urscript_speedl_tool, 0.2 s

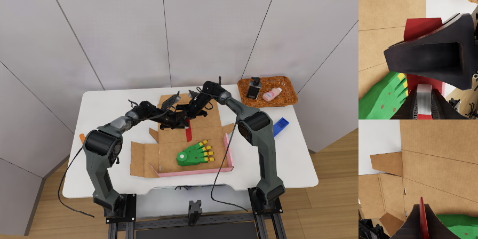R 0 915 504, -53 82 -20, 83 56 9, 2. L 4 887 462, 73 68 5, 68 -73 4, 14. Camera 1051, -2 88 48, 100 2 0

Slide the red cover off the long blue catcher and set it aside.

speedl(in_tool([0.001, -0.002, -0.002, 0.00, 0.00, 0.00]), a=5) # right
rq_move(255) # right
speedl(in_tool([0.000, 0.000, 0.000, 0.00, 0.00, 0.00]), a=5) # left
rq_move(255) # left
